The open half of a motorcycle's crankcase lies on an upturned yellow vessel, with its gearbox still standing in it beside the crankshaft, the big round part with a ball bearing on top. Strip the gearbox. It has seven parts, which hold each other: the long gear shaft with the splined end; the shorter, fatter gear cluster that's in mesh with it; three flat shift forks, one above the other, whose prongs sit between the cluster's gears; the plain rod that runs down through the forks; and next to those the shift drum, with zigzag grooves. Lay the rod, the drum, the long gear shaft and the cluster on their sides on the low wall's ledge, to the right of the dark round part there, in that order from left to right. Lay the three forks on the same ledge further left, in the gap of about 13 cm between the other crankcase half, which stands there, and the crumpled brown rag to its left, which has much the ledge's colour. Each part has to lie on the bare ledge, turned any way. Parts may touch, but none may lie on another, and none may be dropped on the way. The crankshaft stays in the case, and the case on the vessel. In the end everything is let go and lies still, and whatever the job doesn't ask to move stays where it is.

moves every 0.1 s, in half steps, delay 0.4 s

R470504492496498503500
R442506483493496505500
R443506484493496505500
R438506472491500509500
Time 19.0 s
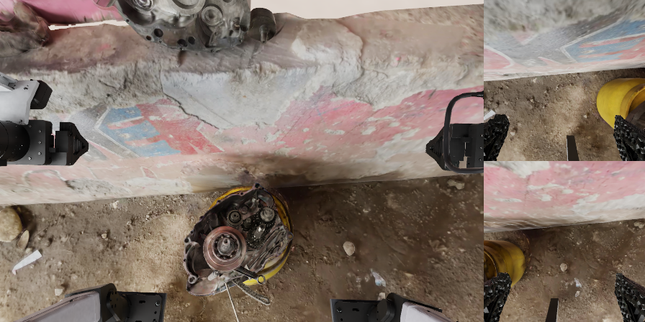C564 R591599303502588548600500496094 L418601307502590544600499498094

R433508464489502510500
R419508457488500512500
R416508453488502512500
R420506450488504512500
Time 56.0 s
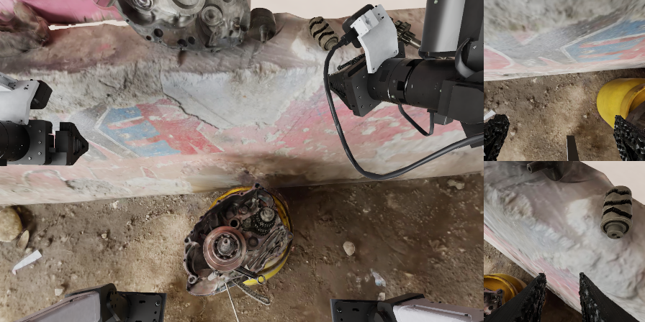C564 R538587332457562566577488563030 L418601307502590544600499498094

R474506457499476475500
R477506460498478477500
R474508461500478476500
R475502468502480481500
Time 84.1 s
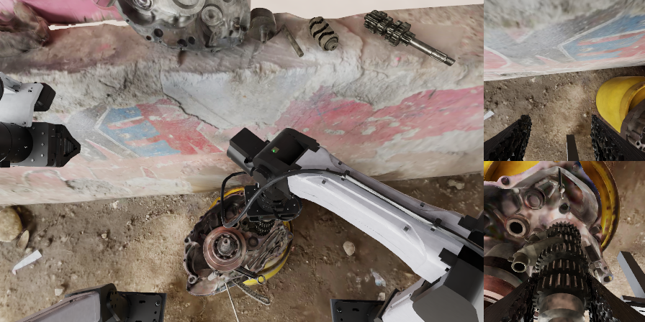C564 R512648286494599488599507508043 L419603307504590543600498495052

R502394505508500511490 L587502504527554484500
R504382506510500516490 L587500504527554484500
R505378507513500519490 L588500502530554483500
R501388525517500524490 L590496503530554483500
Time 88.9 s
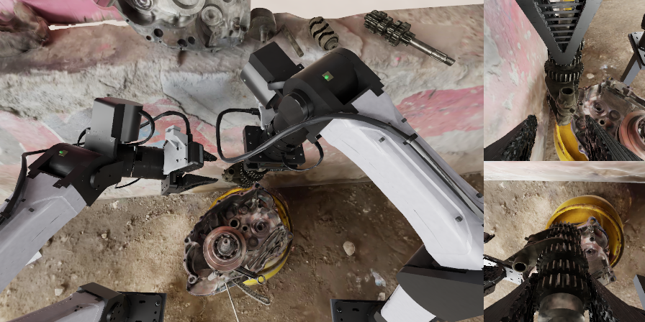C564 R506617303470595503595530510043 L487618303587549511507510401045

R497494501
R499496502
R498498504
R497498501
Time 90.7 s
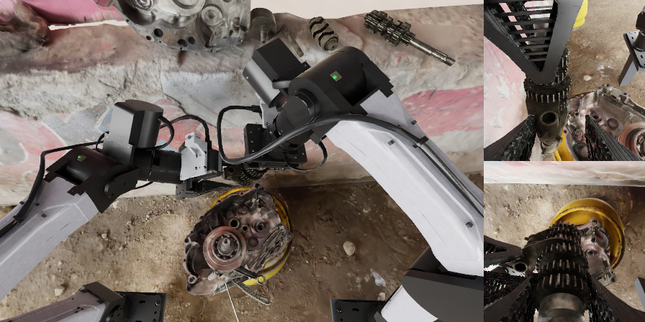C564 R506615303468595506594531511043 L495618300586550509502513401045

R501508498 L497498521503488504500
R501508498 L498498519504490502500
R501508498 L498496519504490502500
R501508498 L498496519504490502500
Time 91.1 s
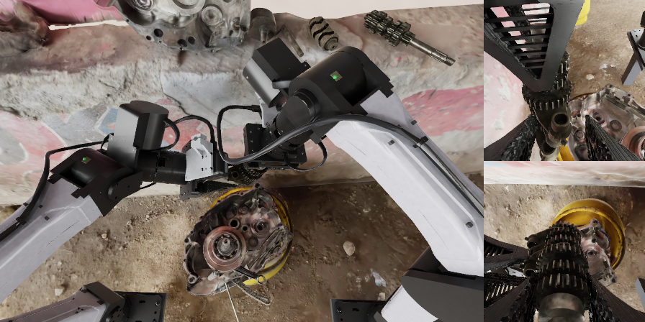C564 R506615303468595506594531511043 L496618300585551511503515401045

R501510498 L496498518504490502500
R501508498 L496498518504490502500
R501508498 L496498518504490502500
R501510498 L496498518504490502500
R501510498 L496498518503490504500
R501508498 L498498514501492503500
R501510498 L496498513501492503500
R501508498 L497498512502492501500
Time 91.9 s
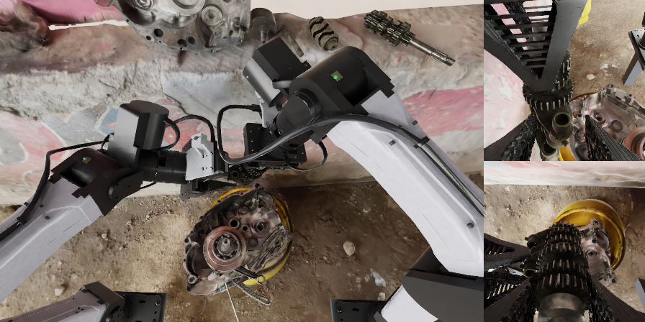C564 R506615304468594506594532511043 L496618300585551511504515401045

R501510498 L497496512502492501500
R501508498 L497496512502494501500
R501510498 L497498512502494501500
R501510498 L497498510504494502500
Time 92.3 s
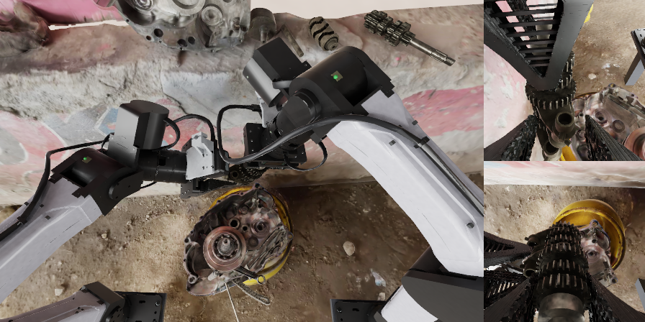C564 R506615304468594506594532511043 L496618301585552512505515401045

R501510498 L497498510504494502500
R501510498 L497498512502494501500
R501510498 L497498510502494501500
R501508498 L497498510502494501500
R501506498 L497498510502494501500
R501504498 L497498510502494501500
R501504498 L497498510502494501500
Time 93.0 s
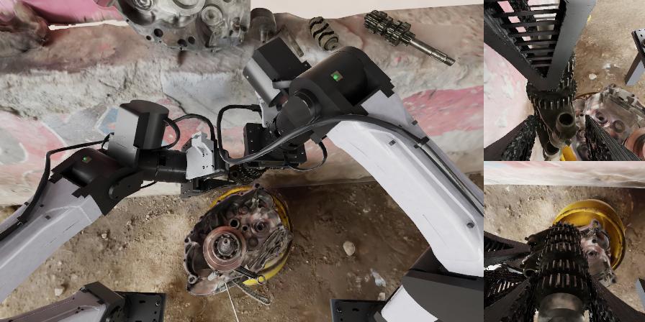C564 R506615304468594506594532511043 L496618301585552513506515401045

R501504498 L497498510502494501500
R501504498 L497498507
R501504498 L498498504
R501504498
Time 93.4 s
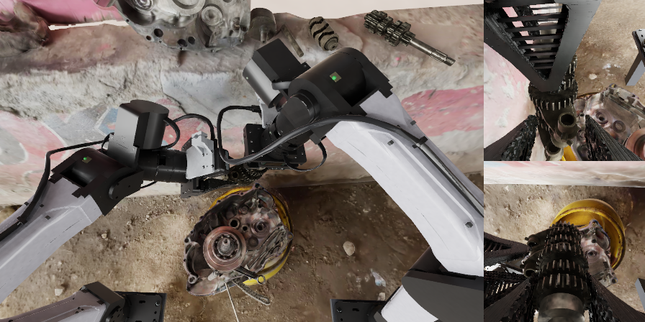C564 R506615304468595506594531511043 L496618301585552513506515401045

R501504498
L499492493
L500488482
L500488482
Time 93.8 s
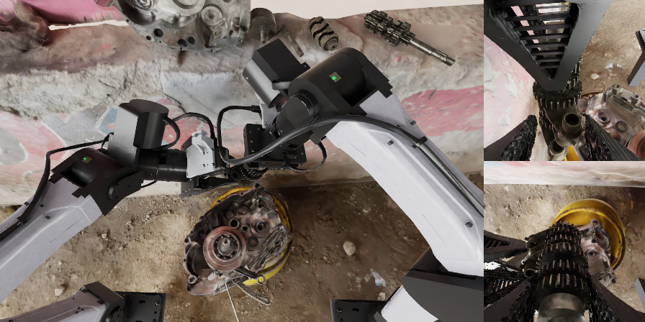C564 R506615304468595506594531511043 L496618302584552515508515401045

L498488486
L494490490
L494492490
L494492490
L494492490
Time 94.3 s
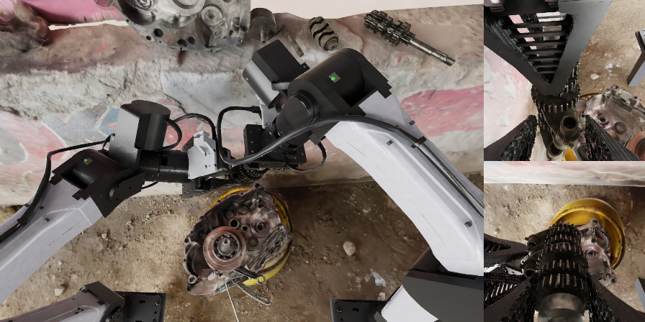C564 R506616303468595505594531511043 L497618302584552515508515401045

L494492490
L494492490
L495494491
L496500494
L498508495
L497510496
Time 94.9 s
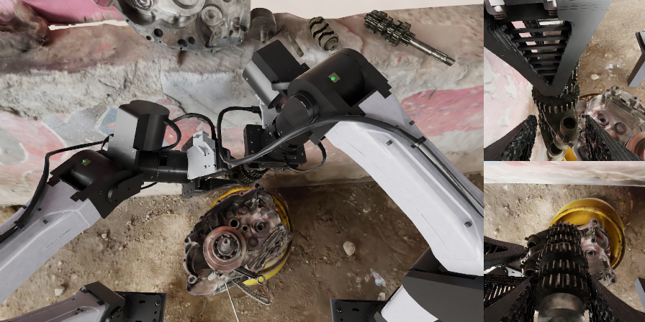C564 R506616303468595505594531511043 L497617301584552516508516402045

L497510496
L497510496
L498508495
L498510495
L497508496
L497508496
L497508496
L499508497
L499508497
L499508497
L499508497
L499508497
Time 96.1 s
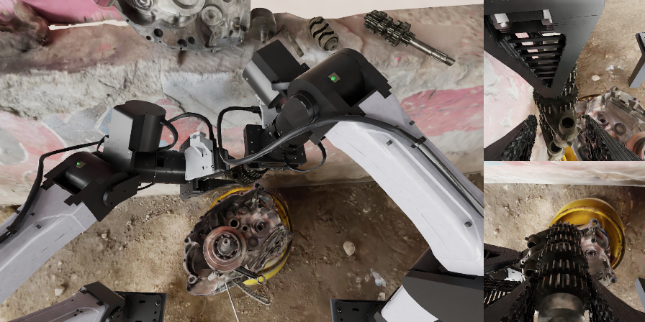C564 R506616303468595505594531511043 L496616301585551516509517402045

L499506497
L499506497
L499506497
L499506497
L499506497
L500508496
L503510495
L502508496
L501504498
hold
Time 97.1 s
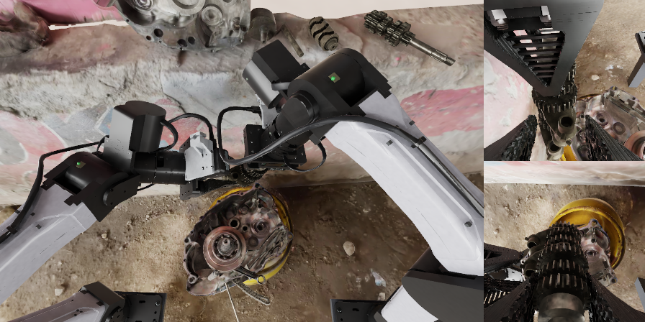C564 R506616303468595505594531511043 L496616301584551516509516402045

hold
hold
hold
hold
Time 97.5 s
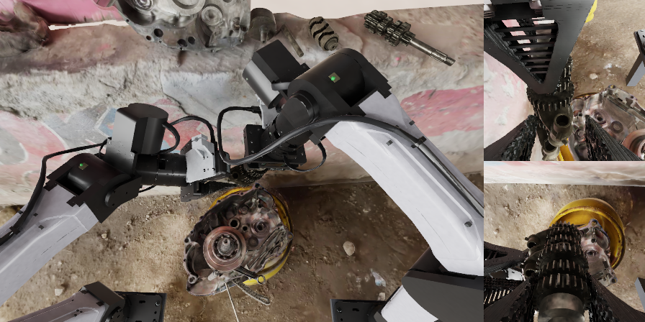C564 R506616303468595505594531511043 L496618300584552515508515402045

L502496501
L501496503
L501496503
L501496503
L501496503
L501496503503500499495
L501496503503500499495
L501496503503500499494
L501496503503500499494
L501496503503500499494
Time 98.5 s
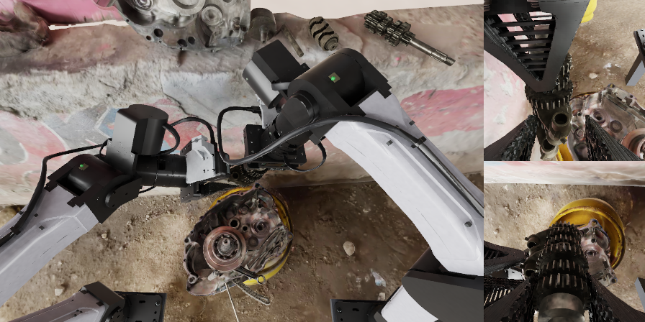C564 R506616303468595505594531511043 L496618300584552515508515401043

L501496503503500499494
L502496501503500499494
L502498501502500501494
L502498501502500501494
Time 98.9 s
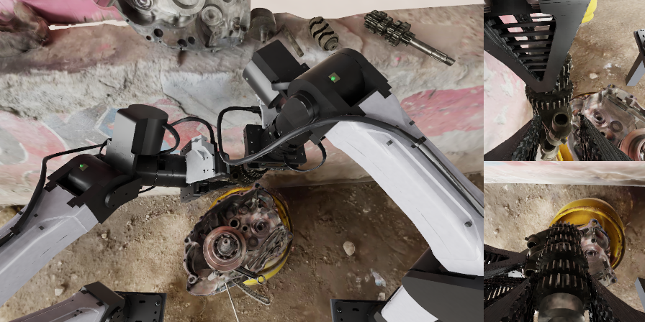C564 R506616303468595505594531511043 L496618300584552515508515401035

L502500501500502500494
L502500501500502500494
L503500499500502500494
L503500499500502500494
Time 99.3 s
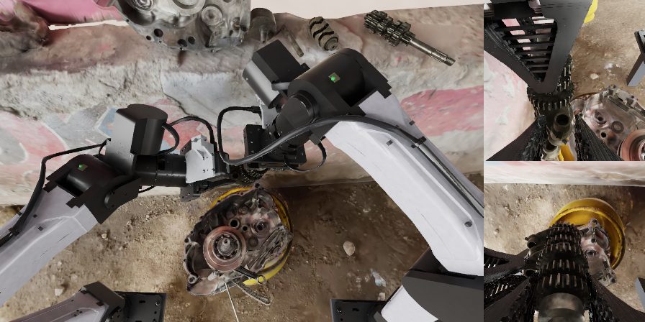C564 R506616303468595505594531511043 L496617300584552516509516402027

L502500501500502500494
L502498501500502500494
L503498499500502500494
L503500499500502500495
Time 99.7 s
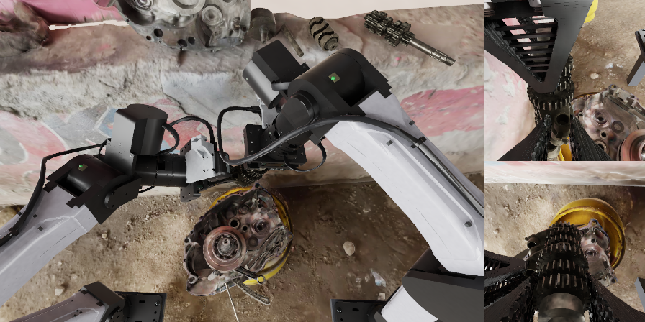C564 R506616303468595505594531511043 L496618300584552516509516402018

L502500501500502500495
L502500501500502500507
hold
hold
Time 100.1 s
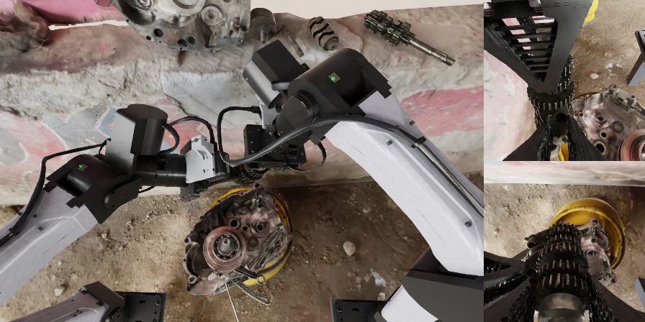C564 R506616303468595505594531511043 L496618300584552516509516402015

hold
L503500499500502500514
L502498501500502500513
L502500501500502500508
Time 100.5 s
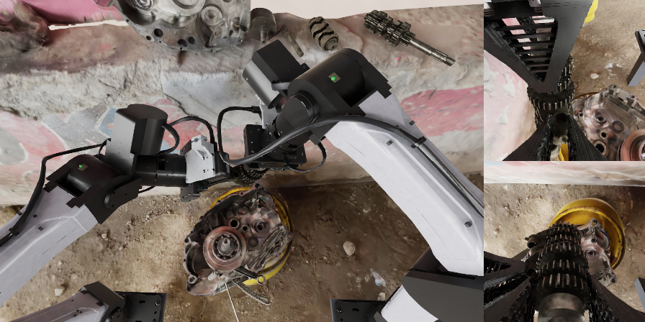C564 R506616303468595505594531511043 L496618300584552516509516402015

hold
hold
hold
L504504500
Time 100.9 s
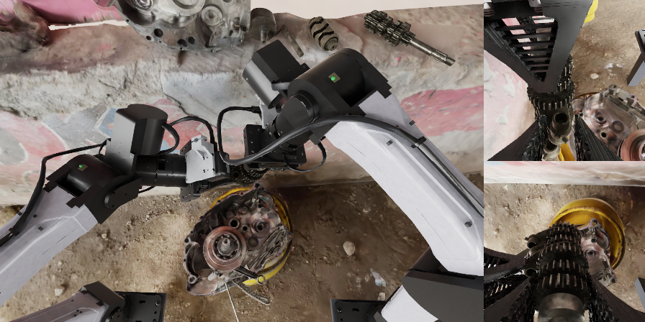C564 R506616303468595505594531511043 L496618300584552516509516402027

L508508502
L508508502
L506508501
L506508501
L505508503
L504510502
L504508502
L504510502
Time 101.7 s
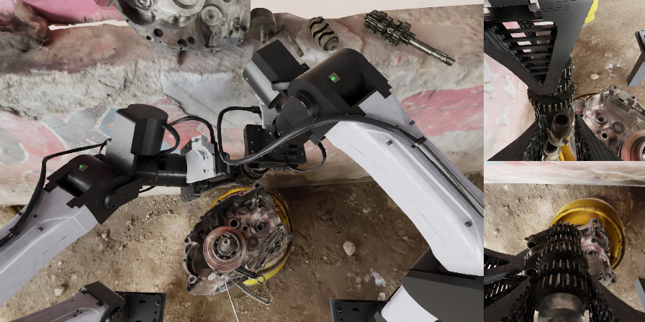C564 R506616303468595505594531511043 L496617300584552516509517402027

L504510502
L504510502
L504510502
L504510500
L504510500
L504508500
L503508499
L503508499
L503508499
L503508499
L503508499
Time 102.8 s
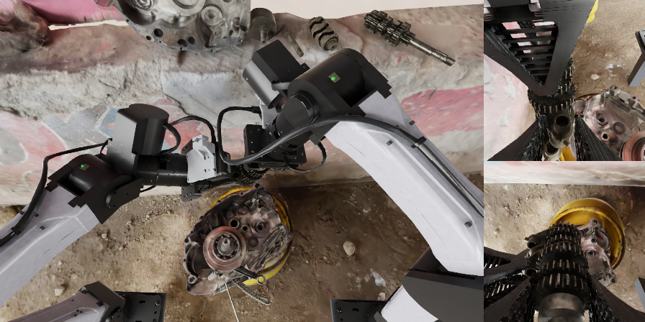C564 R506616303468595505594531511043 L497617300584552516508517402027

L500506500
L500506500
L500504500
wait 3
L498502499500500500495
L498502499500500500495
L498502499500500500494
L498500499500500500494
L498500499500500500494
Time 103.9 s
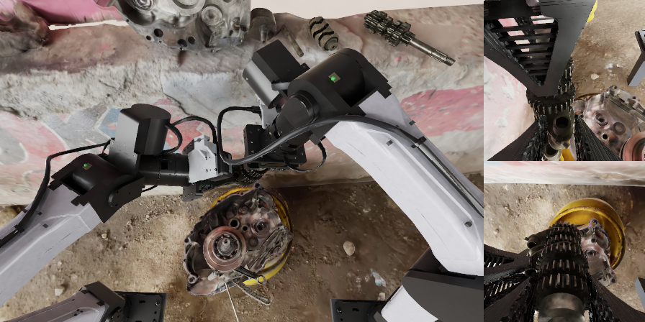C564 R506616303468595505594531511043 L497618300584552515508516402026

L500500500500500500494
L500500500500500500494
L498500499500500500494
L500500500500500500495
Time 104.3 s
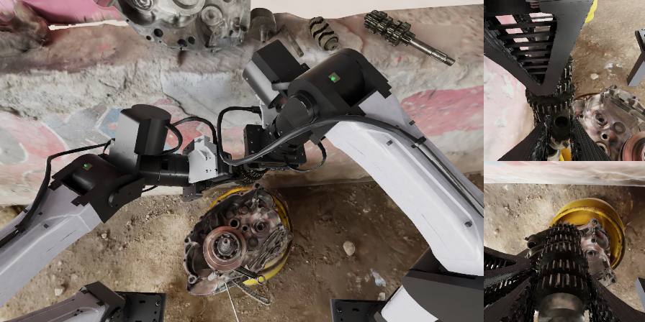C564 R506616303468595505594531511043 L497618300584552515508516402018

L498500499500500500495
L500500500500500500507
hold
hold
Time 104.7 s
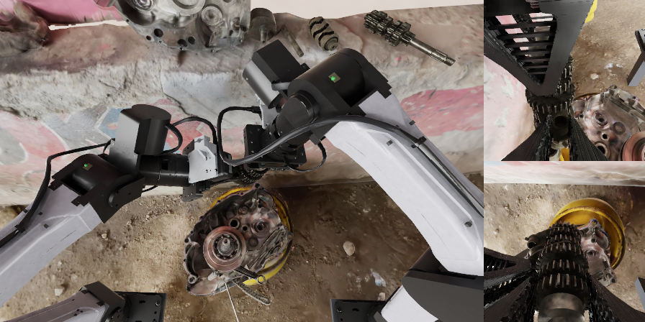C564 R506616303468595505594531511043 L497618300584552515508516402016

hold
L486494498
L470490497
L456484494
L444478491498498499500
L426466489497490501500
L412456489497484501500
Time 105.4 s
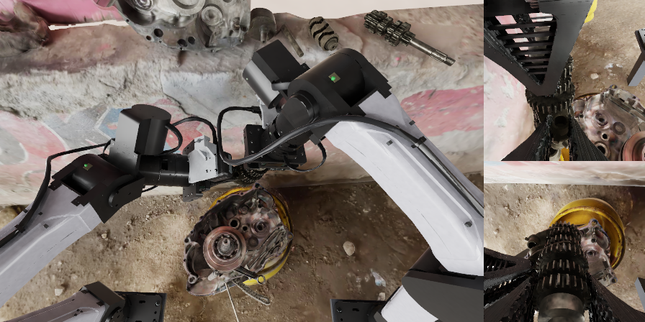C564 R506616303468595505594531511043 L497618300584552515508517402016

L429462486496486500500
L423442490496478498500
L417420493499470493500
L397396502502458492500
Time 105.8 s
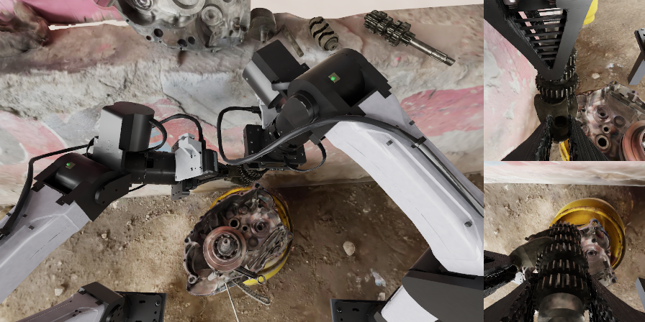C564 R506616303468595505594531511043 L490616301585550517509517402016

L395380501503454490500
L401380499499452488500
L403388498495452487500
L406396497493452486500
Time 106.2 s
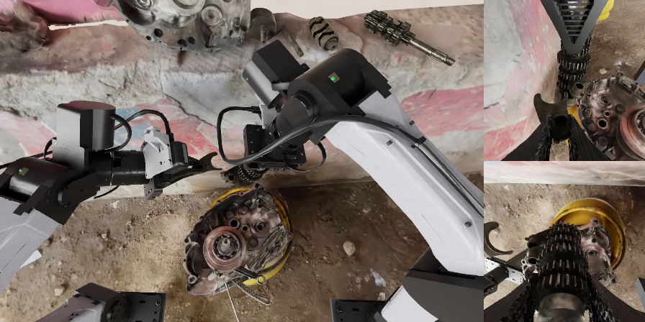C564 R506616303468595505594531511043 L477611303581551528524516404016

L409396496493452486500
L413396496494452484500
L413400501494452484500
L413414510493450483500
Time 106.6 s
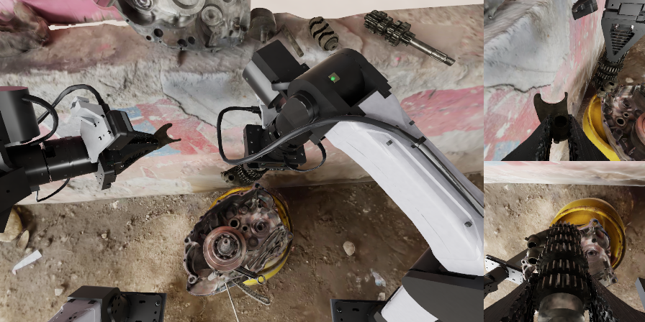C564 R506616303468595505594531511043 L461594307572547551548518414016

L412426518492450485500
L416440522492450485500
L418446527493450488500
L435458520494458490500
